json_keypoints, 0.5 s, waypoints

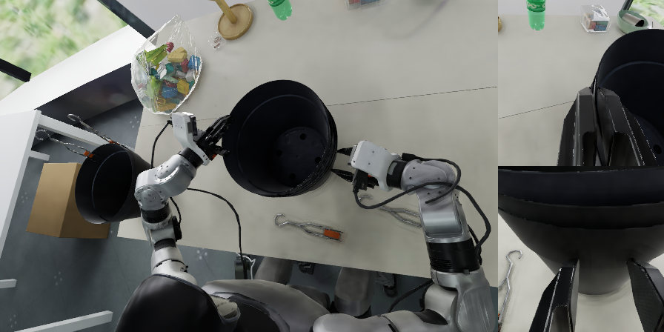R 304 -100 137, 26 92 -31, 96 -27 0, 34. L 374 124 225, 85 -37 -37, -31 -93 20, 3. Camera 155 -204 718, 20 46 -87, 13 -89 -44
{"right": {"points": [272.7, -210.1, 174.0, 277.8, -92.9, 137.1, 329.4, -107.5, 137.1]}, "left": {"points": [271.8, 168.6, 269.1, 370.6, 113.6, 227.1, 377.9, 135.3, 222.4]}}

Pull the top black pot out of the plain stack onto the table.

{"right": {"points": [272.4, -208.7, 172.8, 277.2, -91.5, 135.9, 328.9, -105.9, 135.9]}, "left": {"points": [272.9, 173.3, 300.6, 372.2, 117.5, 261.5, 378.8, 135.9, 257.2]}}
